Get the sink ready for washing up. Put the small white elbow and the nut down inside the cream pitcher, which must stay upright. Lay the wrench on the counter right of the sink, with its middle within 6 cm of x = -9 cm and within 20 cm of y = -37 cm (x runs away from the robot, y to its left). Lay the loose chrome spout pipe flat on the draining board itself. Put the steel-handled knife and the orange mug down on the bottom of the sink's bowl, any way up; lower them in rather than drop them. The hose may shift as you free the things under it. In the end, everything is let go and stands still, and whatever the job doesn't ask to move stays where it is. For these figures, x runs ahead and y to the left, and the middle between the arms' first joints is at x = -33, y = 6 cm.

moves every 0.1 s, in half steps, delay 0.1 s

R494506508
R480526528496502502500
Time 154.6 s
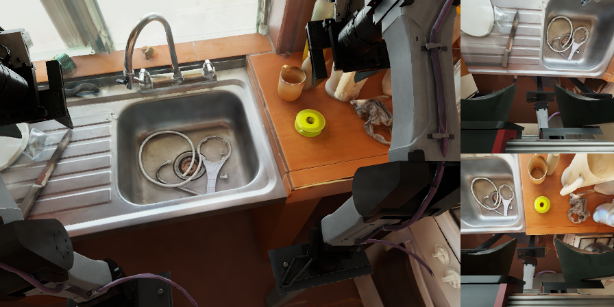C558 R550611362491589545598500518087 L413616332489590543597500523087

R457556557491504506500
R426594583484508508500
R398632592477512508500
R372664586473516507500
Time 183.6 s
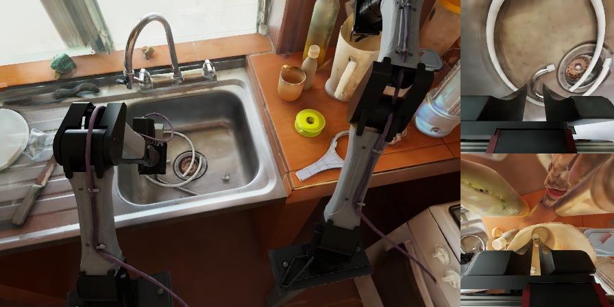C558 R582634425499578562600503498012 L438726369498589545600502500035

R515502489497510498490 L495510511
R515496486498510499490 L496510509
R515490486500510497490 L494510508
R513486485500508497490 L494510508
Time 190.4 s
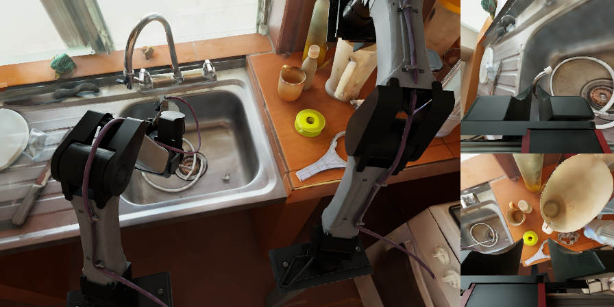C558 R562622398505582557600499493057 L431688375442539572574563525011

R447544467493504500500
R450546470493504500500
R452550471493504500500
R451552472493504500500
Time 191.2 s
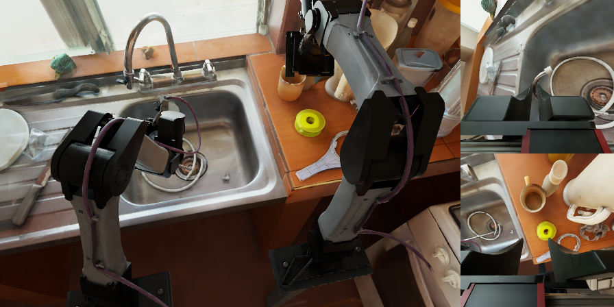C558 R542640389504587550600498495057 L431688375442539572574563525011

R454552475493504500500
R453552476493504500500
R451554475493504500500 L490490490499512492490
R451556475492504501500 L479480478497522483490
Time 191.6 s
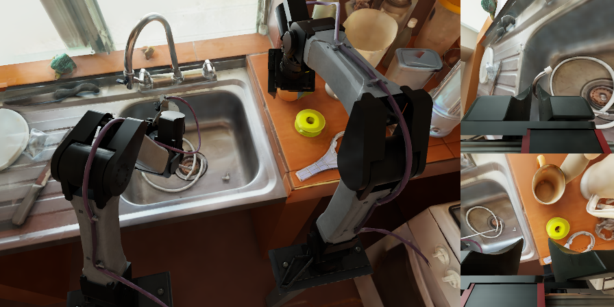C558 R533649385504589546600498496057 L431688375443540572574563524011

R453560476490504500500 L471470479495530477490
R453562476490504500500 L466468486494534474491
R452570478488504499500 L470476493488540472491
R453578476487504498500 L478482497485544472491
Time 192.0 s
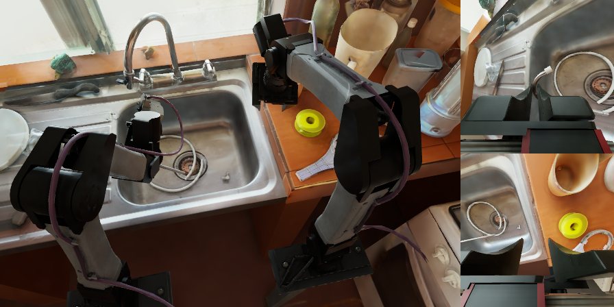C558 R524656381502590545600500497057 L424682369455547576583554516011

R454584475485506497500 L479482505484546471491
R457584474483504496500 L480478510487546471491
R459582475485504497500 L481470523488548472491
R460584477485504497500 L480456538493548473491
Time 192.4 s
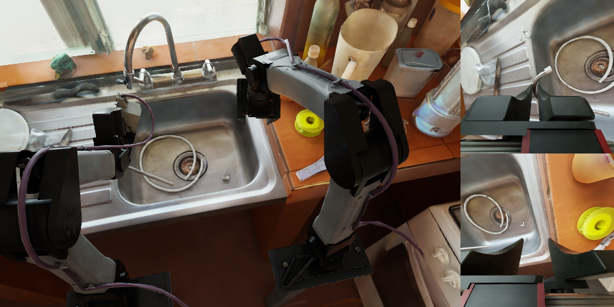C558 R515666377501592540600500497057 L416681364474563573591541497011

R461586475483504496500 L480450542495550477491
R463588473483504496500 L478454541496550478491
R466590476483502496500 L475462539494550481491
R470590473485502497500 L473474535491550481491
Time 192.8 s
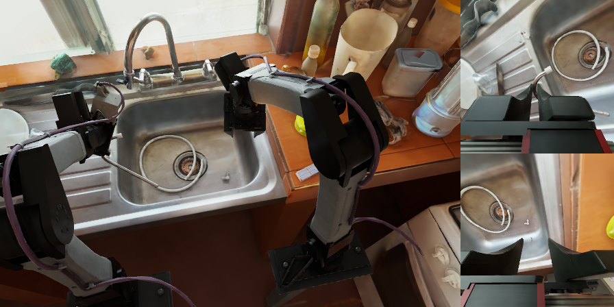C558 R507677374501594535600500498057 L410676366495573568594527478011

R471592475484502498500 L470492532487550483491
R472594470482502497500 L466500530489550485491
R473598469480500498500 L462502532491550489491
R474598467480500498500 L458502531493548490491
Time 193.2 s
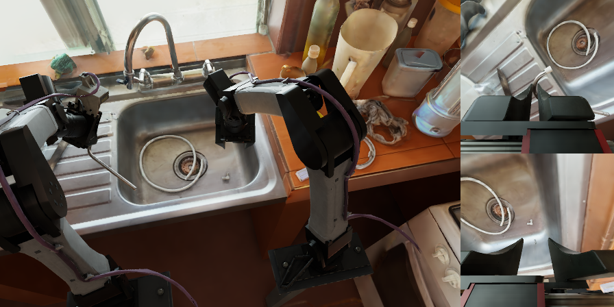C558 R501689371501595531600499497057 L405674366515581557589514457011

R476600468480500500500 L456508530495550494491
R480600469480500500500 L452512530495550497491
R485602470478498499500 L454524526495550497491
R488602469478498499500 L457534526496548499491
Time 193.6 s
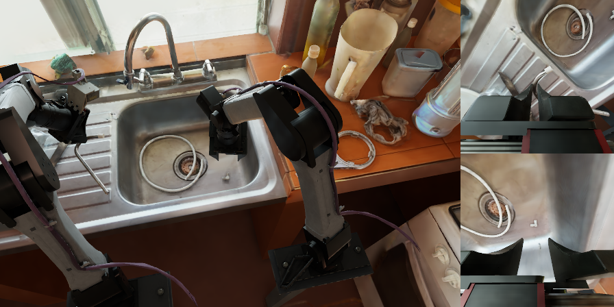C558 R497702369501597525600500498057 L398673366529586542579504438011

R493574475483498500500 L470532525501536498491
R493564483484498501500 L478542524501534498491
R493558490488498503500 L483548517498530499491
R494562491487498501500 L482554514497528498491
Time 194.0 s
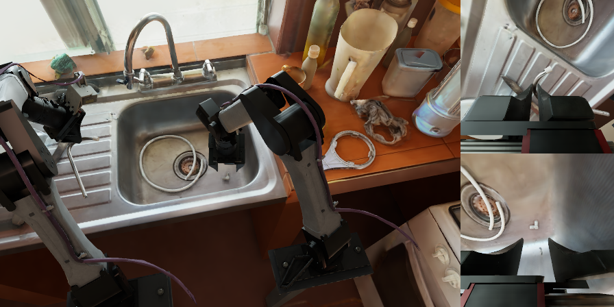C558 R496713366501598519600499499057 L394676368535588533566502425011

R495558494489498502500 L487556511497520498491
R493546500493498503500 L487550511500514497491
R491538506 L489544509502508497491
R492532504 L491540509501504496491
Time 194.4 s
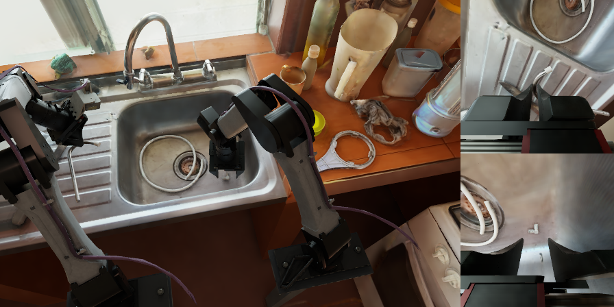C558 R496720364501599516600499499057 L393682368538589527559500419011

R495532504 L491542509
R495532504 L494548505
R494532505 L495550504499502494491
R495532504 L497550500497502493491
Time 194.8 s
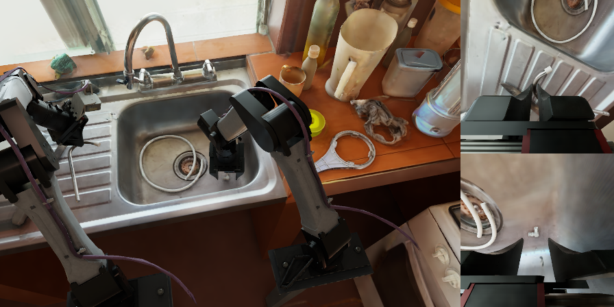C558 R496723364501599516600499499057 L393683370537588528558502419011

R495526504 L500546497496502492491
R494520505 L501544496496502492491
R494516505 L500542497496502492491
R494516505 L500540497496500492491
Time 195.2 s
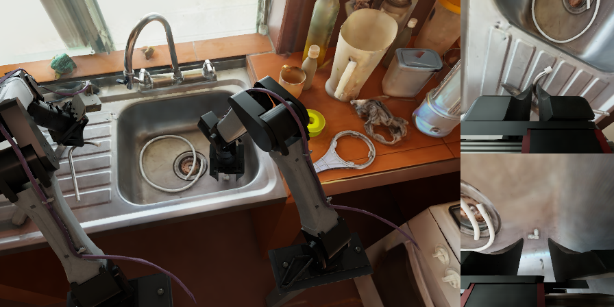C558 R496725364501599516600499499057 L392684370537588528558502418011

R495516504 L500540497496500492491
R495516504 L500540497497500493491
R496512502 L500532497497500493491
R499506502 L500516497
L502504501
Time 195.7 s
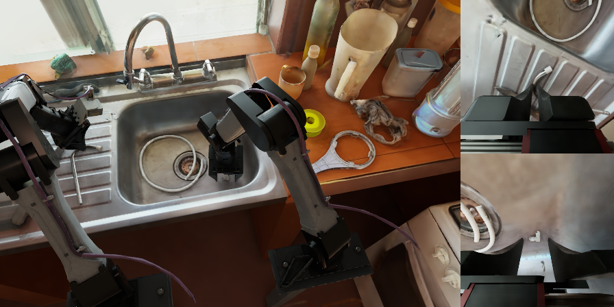C558 R495726364500599514600500499057 L392688370539588527558499418011

L502504501
L502504501
hold
hold
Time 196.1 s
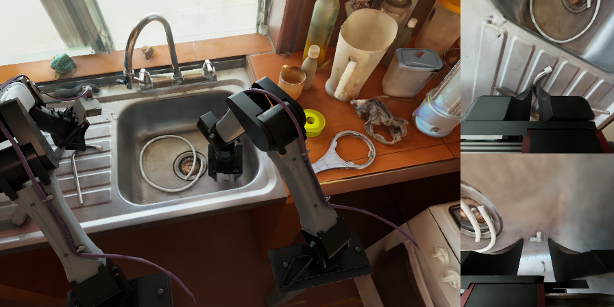C558 R495726364500599514600500500057 L392688370540588527558499418011

hold
R501502498500500500460 L500502500500500500540
R501502498500500500460 L500502500499500502540
R501502498501500498470 L499502502500500503539
R501500498500502500492 L496504502500500503513
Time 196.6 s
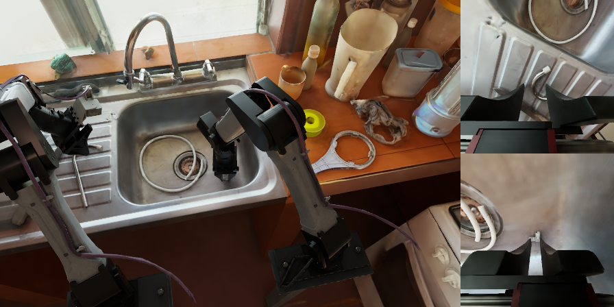C558 R495726364500599514600500500019 L393688369541587527558498418048

R503502500500502500493 L498502499499500502507
R502500501500502500493 L500502497
R501500498500502500493 L500502497
L500502497
R503472500 L500502497
R503444500503502500490 L498502496
R505416506507502500490 L498502496
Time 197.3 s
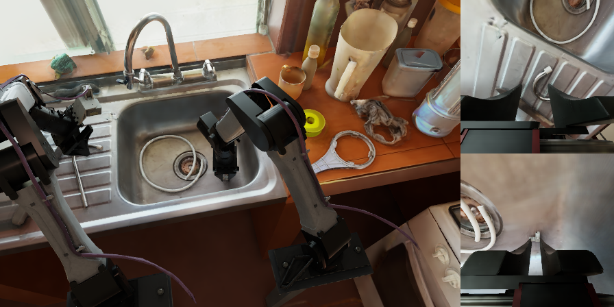C558 R495726364500599513600499501018 L393688370541587528558499418060

R504392518513502502490 L498502496
R511384525518502503490 L500502497
R524392525517504500490 L500502497
R538402520514504498490 L500502497
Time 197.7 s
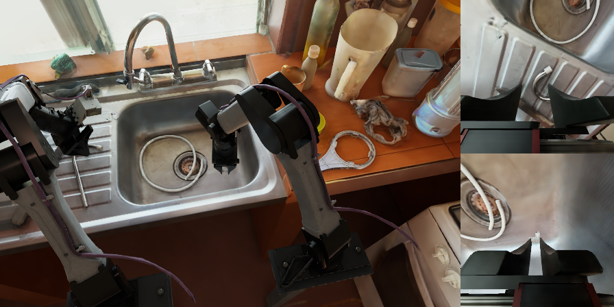C558 R495713366499599517600501500018 L393688370541587528558499418060

R546406521512504497490 L498502496
R548406522512502497490 L498502496
R550406523512500497490
R550406523515498496490
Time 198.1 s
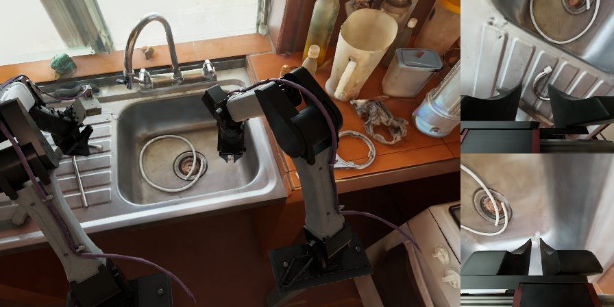C558 R500700369500598521600501497018 L393688370541587528558499418060

R550406526515498496490
R552406527515498496490
R554406531517498497490
R552404537518498498490
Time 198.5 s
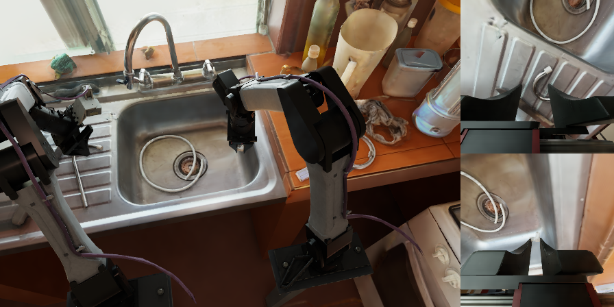C558 R507689371501597523600500496018 L393688370541587528558499418060

R550398540520498500490
R549396542520498500490
R551394542520498500490
R553396540521498498490
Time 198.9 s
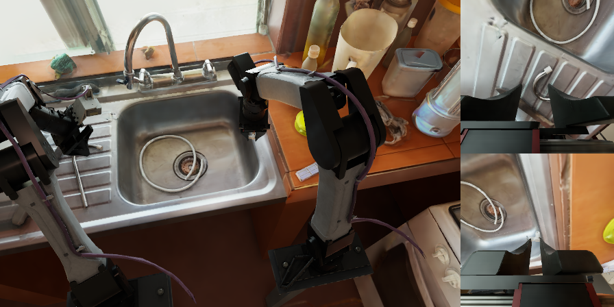C558 R515679375502596527600500495018 L393688370541587527558499418060

R554398538521498498490
R555398537520498497490
R558398536520498497490
R559400535521498498490
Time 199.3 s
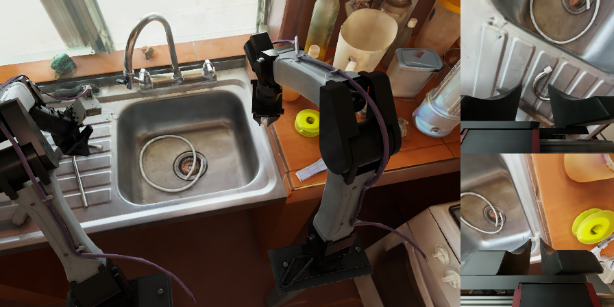C558 R523668380502595532600499494018 L393688370541587527558499418060

R558400532521496498490
R558400529518496498490
R555400530518496498490
R553400528520496500490 L500478500
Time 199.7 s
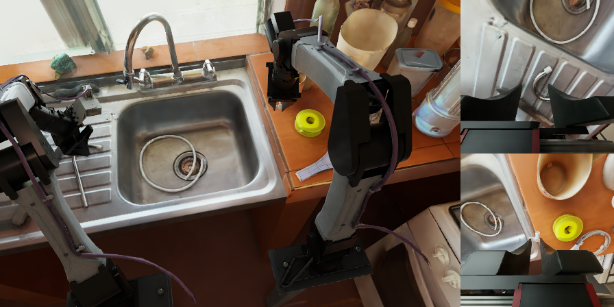C558 R532657385504593537600498493018 L393688370541587527558499418060

R553400526520496500490 L501454498
R553400523520494500490 L495432497499494504500
R553400523519494501490 L487412505505488506500
R554402521519494501490 L474404501511480508500
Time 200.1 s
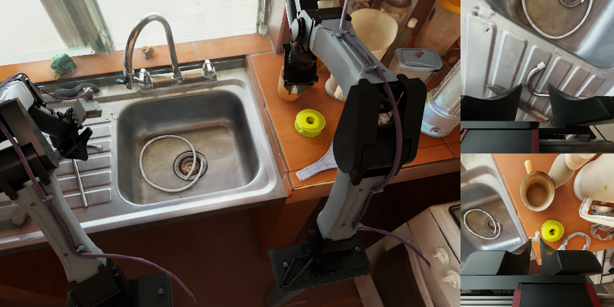C558 R541647390506591542600498491018 L393688365540590520558492419061

R553404523519494501490 L466396493515474510500
R553410523517494500490 L457400477515470513500
R554416524516494499490 L457410464513468512500
R556426525514496498490 L459428458509466511500
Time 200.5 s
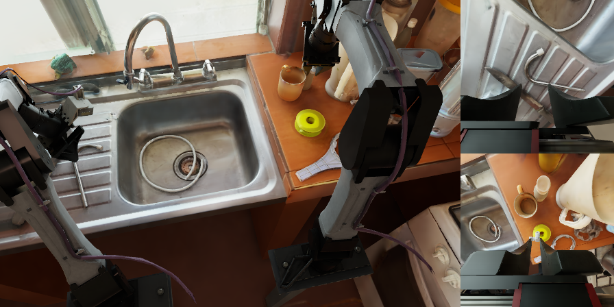C558 R550633394506587550600499491018 L388682359533592520566493426061

R556436525511496498490 L459440458507466510500
R556438525510494500490 L459444458507466510500
R556436528513494499490 L459444458509468511500
R557440531513494499490 L457442460509468511500
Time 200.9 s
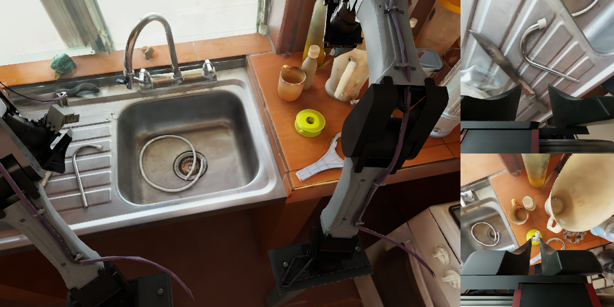C558 R560624399507584555599499489018 L381680349525595520578492437061

R557444533513494499490 L457444460508468513500
R560458540513494499490 L456448461508466513500
R562470544513494499490 L457452460506466512500
R558496546510492500490 L457452460506466512500
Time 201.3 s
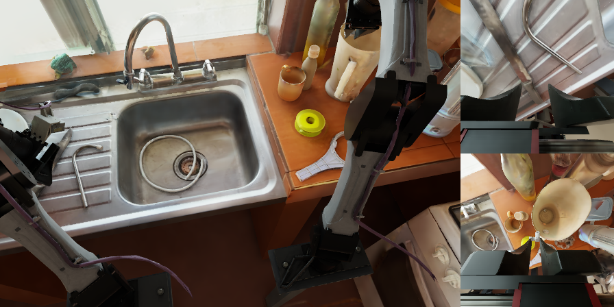C558 R571616407508579560599499489018 L375680338518597517587492451061

R552514547510492500490 L456452459506466512500
R542530547507492500490 L458464463505466513500
R536538546504492501490 L460478467505464513500
R525548537499492502490 L473494483506470512500
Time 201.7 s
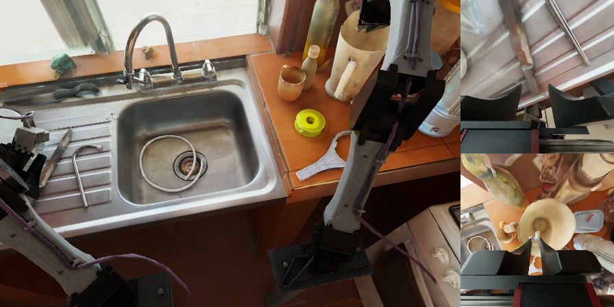C558 R580620415507577564599500489018 L369681328512598513594493466061

R518548533496492502490 L482498497509478511500
R511538525496494502490 L490498510511484508500
R508514516 L493488513511488505500
R506504512 L493486517512490504500
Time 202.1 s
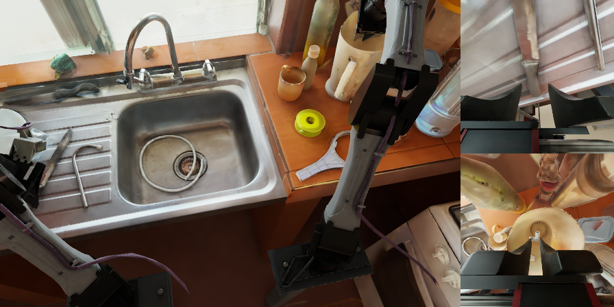C558 R583631421505580560600501491018 L367686324507599511597496475061

R506498512506496499490 L493490520512494504500
R506504509 L496494519513496502500
R504514505 L497496518512496501500
R504520505 L497498518513496499500
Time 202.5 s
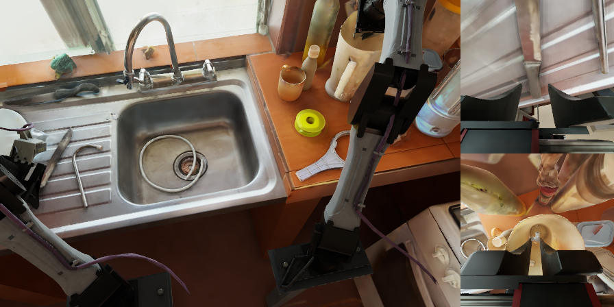C558 R583631423505578563600500491018 L367687324505599512597498477061

R502528501495496504490 L497498518513496499500
R502530501493496503490 L499498519513496499500
R502530501493496503490 L499498519513496499500
R502522501 L497494518513496499500
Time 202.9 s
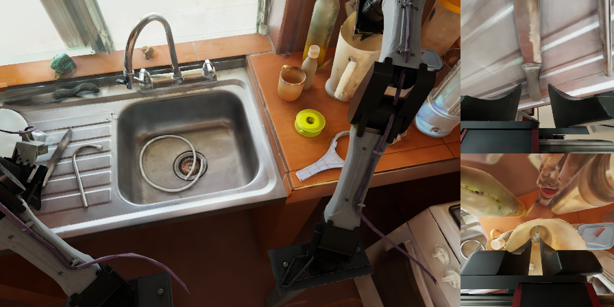C558 R584633424505578562600500492018 L367689324505599512597498477061

R501512498 L497492518513498499500
R501504498 L497492518511498498500
L498492516511498498500
L497492518513498499500
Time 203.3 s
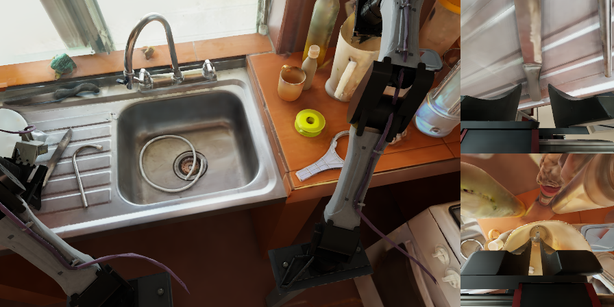C558 R584635425504579561600501492018 L367689324505599512597498478061

L497492518513498499500
L497492518513498499500
R502500497 L497492518511498498500
L498492516511498498500
L497492518513498499500
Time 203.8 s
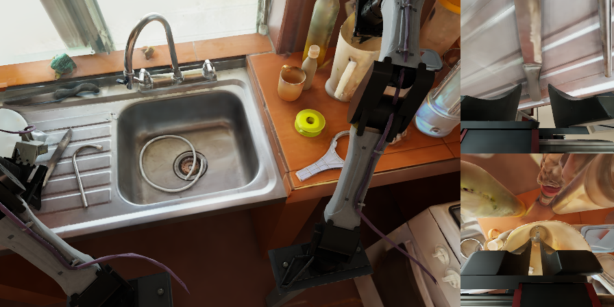C558 R584635425503579561600501493018 L367689324505599512597498478061

L497492518513498499500
L497492518511498498500
L497492518511498498500
R500500497500502500516 L497492518513498499460
R500500497500502500516 L497492518513498499460
R500502497500502500512 L501492516511498498474
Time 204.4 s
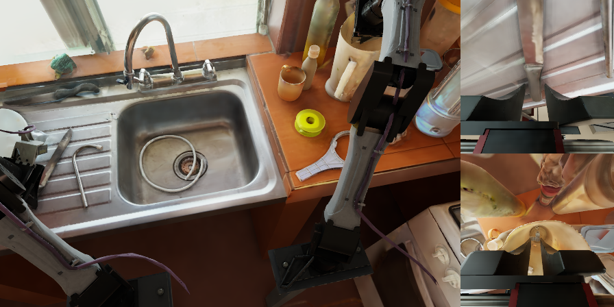C558 R584636425503579561600501493027 L366689325504599513597499478037

L504492515510498497487
R500492500 L504492515510498497487
R500486500 L504492515510498497487
R500486500 L505464513510500497490
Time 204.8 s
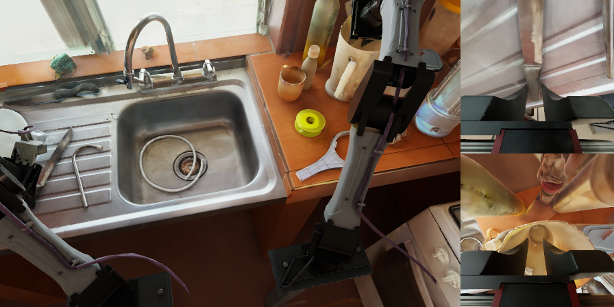C558 R584637424503580560600501493033 L366689325503599513597500478031

R500486500 L505436513510500497490
R501488498 L515414520508508499490
R500488497 L513394534513516507490
R499468487 L525398545517522514490
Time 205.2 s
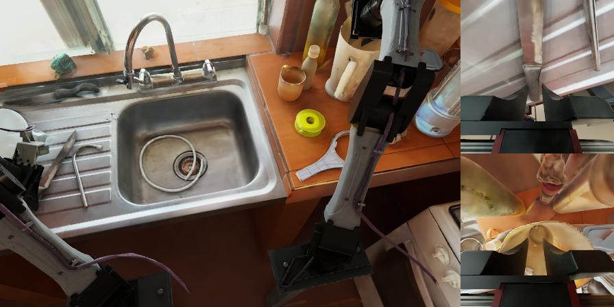C558 R584637425503580560600501493033 L370687322511599509597491478031

R498446479 L544408551517528517490
R497428473508498499500 L563428550515528513490
R498414482519498494500 L578450536509528509490
R494422474516496494500 L579464527505526506490
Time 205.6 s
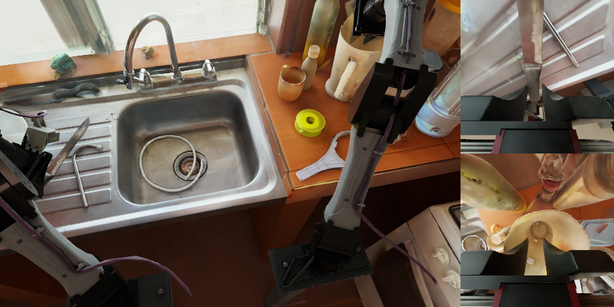C558 R583631421503580561600501493033 L378678328509599511594496465031

R488430465512496497500 L577466526505524506490
R480446463504494498500 L576464527506524509490
R470460463498492499500 L573466528506522509490
R454474467494490498500 L572468530507522510490
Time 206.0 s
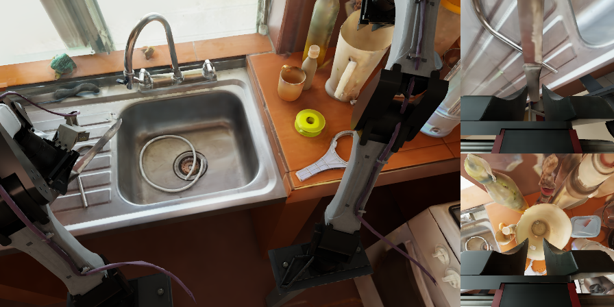C558 R581619415505575566600500493033 L393678331512599507587493452031

R447468474498488496500 L570470530507520510490
R432466478499486494500 L571472528507520510490
R427468478499486494500 L570474530507520510490
R430484482495488494500 L570476530507520510490
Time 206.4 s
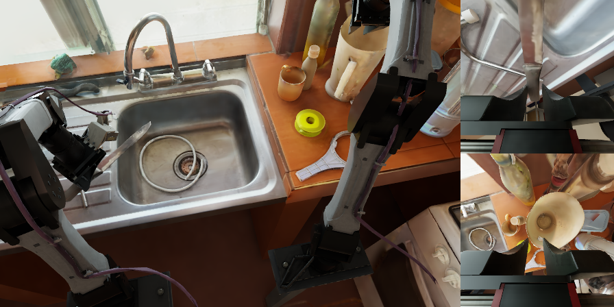C558 R573617410501578562600500498033 L406679334512599503580492440031

R432500486492488494500 L571478531509520511490
R436516493488490496500 L571478531510518510490
R439526496487490498500 L572480530509518509490
R442536503485490497500 L570482530510518507490
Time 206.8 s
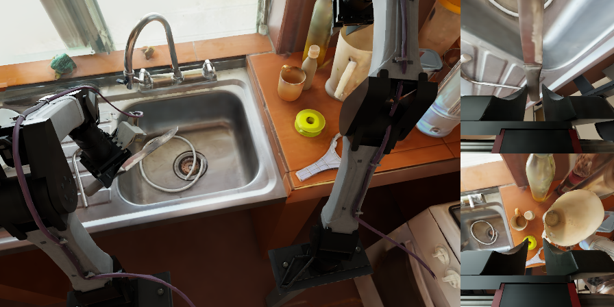C558 R563616407498581559600499505033 L417680337511599500572492431031

R444548509484488498500 L571488531510520507490
R446564513480488498500 L571498528508520506490
R450578518477488498500 L572508527505522506490
R450588521476488500500 L569522524502524504490
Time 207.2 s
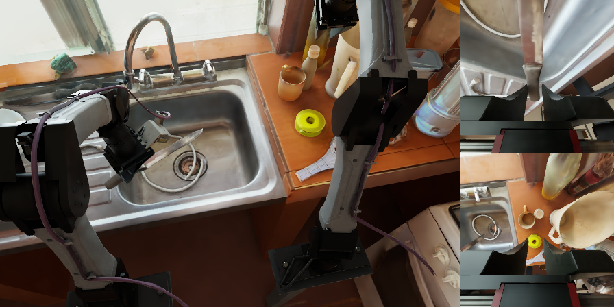C558 R554618407495583556599498512033 L430681341510600501563495422031

R450586521477488498500 L564534524499524502490
R450582518478486499500 L555542522500526500490
R450586516477486498500 L551548524501528498490
R451588514478486497500 L544554521503530495490
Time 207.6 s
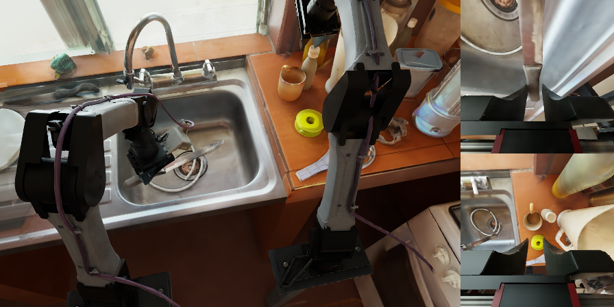C558 R546628409492588547598500518033 L441689344509600497550493414031

R451588514478486497500 L540560513500532493490
R453590511478484497500 L531566505498532489490
R456596510478484497500 L528570503499532487490
R464600509479484495500 L522570501499532487490
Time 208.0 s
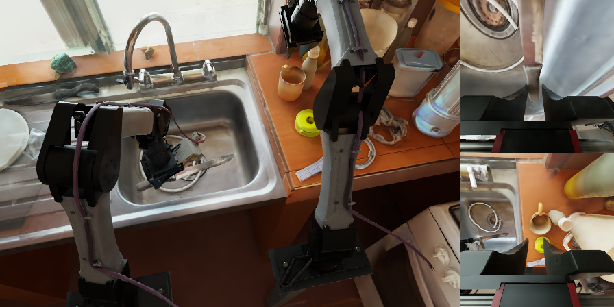C558 R539637410490591540597501524033 L446701346511599495538491408031

R469606505479484495500 L520570500498532486490
R479588502481488496500 L516542502501524488490
R486586500483488496500 L515538503501522488490
R489580502487490498500 L513534509503520490490
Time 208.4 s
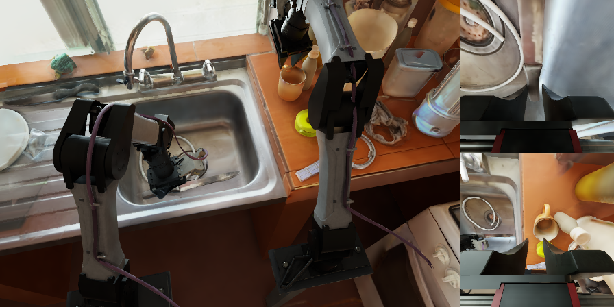C558 R535646411489593535596501528033 L447713344515598490526486404031

R489578495487490498500 L513540512501520488490
R489556495490492497500 L511524508501516491490
R489548495491492499500 L511516515504512491490
R488540499494492498500 L511512523507508493490
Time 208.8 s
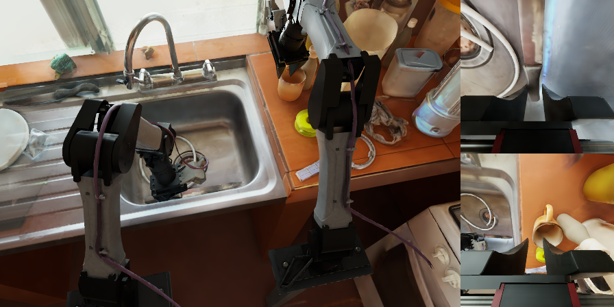C558 R536655411490595531596501529033 L448720343518598487518483403031

R488540496494492498500 L509516519505506493490
R488536496496492499500 L507514515503504495490
R489534495496494499500 L506510519505504496490
R489528495496494499500 L508508523506504495490
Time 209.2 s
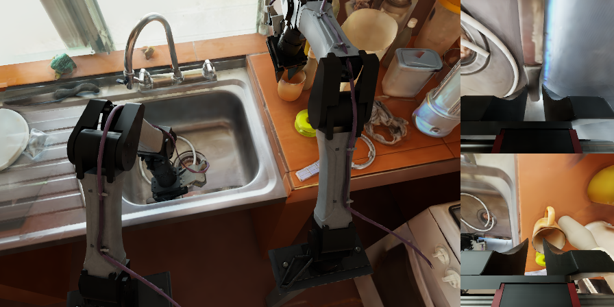C558 R535659411490595530595501530033 L448724342518597486516483403031

R489520495497494500500 L507508522506504495490
R490518497497494500500 L508508523506504495490
R488512496497494500500 L507502525508502496490
R490508497498494499500 L507496525508502496490
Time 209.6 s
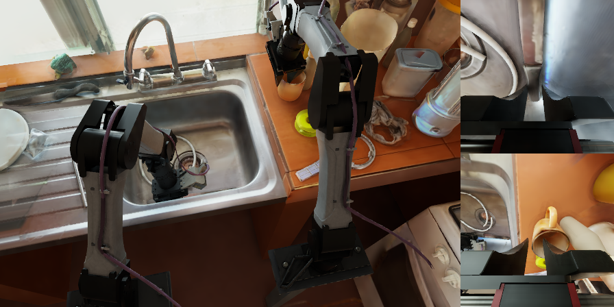C558 R536662411490595529595501530033 L448726342518597485515483403031

R490508497498494499500 L508496523506502495490
R490508497497494500500 L508496523506502495490
R490506497497494500500 L507496525508502496490
R488506499500494500500 L507498525508502496490
R490506497500494500500 L508498523506502495490
R492506497 L508496523506502495490
R497504498 L507496525508502496490
